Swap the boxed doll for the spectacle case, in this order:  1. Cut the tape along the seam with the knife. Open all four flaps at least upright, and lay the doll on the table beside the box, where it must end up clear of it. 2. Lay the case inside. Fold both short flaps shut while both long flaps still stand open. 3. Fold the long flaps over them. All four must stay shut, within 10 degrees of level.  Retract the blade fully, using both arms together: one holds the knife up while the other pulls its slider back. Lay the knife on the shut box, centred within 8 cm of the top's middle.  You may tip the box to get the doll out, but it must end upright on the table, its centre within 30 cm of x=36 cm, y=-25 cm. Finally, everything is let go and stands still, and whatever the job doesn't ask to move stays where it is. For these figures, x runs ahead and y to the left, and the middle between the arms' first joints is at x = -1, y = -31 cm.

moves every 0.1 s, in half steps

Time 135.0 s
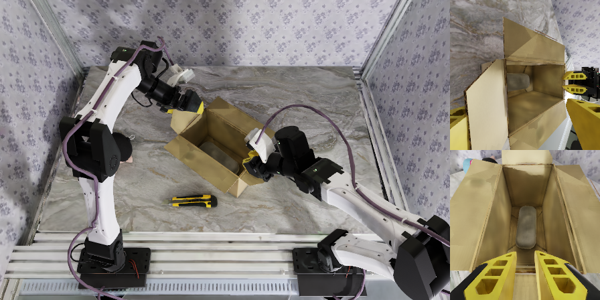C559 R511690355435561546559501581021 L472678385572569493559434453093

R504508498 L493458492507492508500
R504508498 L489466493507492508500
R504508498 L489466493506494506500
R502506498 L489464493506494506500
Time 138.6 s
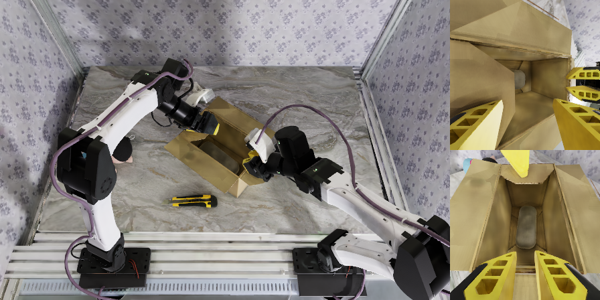C559 R511690354435561546559501581021 L484686373565576495565442451060

R502504500 L499534512510494497500
R502504500 L499522510510494499500
R502504500 L499522510506496500500
R502504500 L499522510
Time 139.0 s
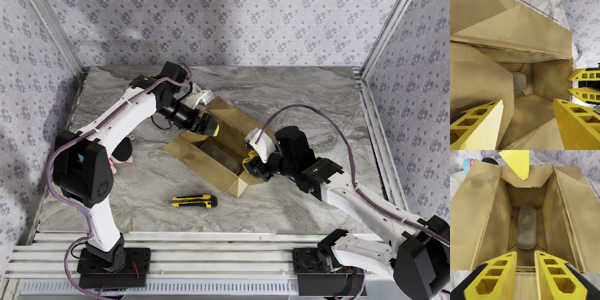C559 R511690354435561546559501581021 L484686373566575499564443449060

R502504500 L497522508
R502504498 L497522508
R502504500 L496522506
R502504500 L496522506
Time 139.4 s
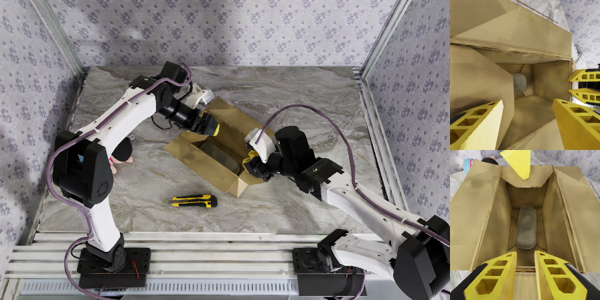C559 R511690354435561546559501581021 L485686374566575499564443449060

R502504500 L496522506
R502504500 L496522504
R517482487502502502489 L494522504
R534460476507502508489 L494522504
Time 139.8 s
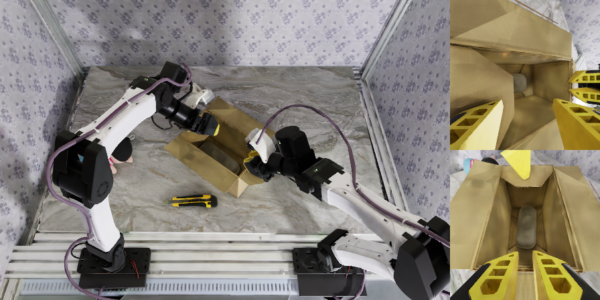C559 R512689354436561546559501581013 L485686374567575500564443449060

R557454456509502511491 L496522504
R568450445513502517500 L494522504
R568452439520498523500 L494522504
R566454437526494526500 L494522504
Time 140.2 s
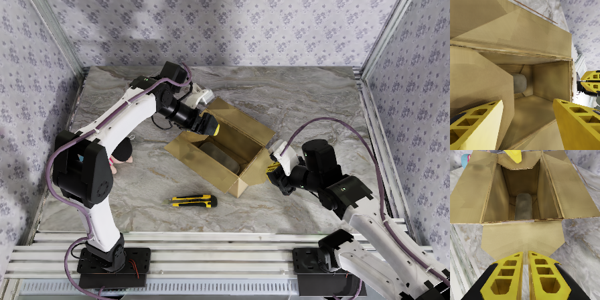C559 R527689344438561549564504577004 L485686374567575500564443449060

R562472439528492526500 L494522504
R554484438528488524500 L494522504
R515514463525484518500 L494522504
R481538483523478514500 L494522504
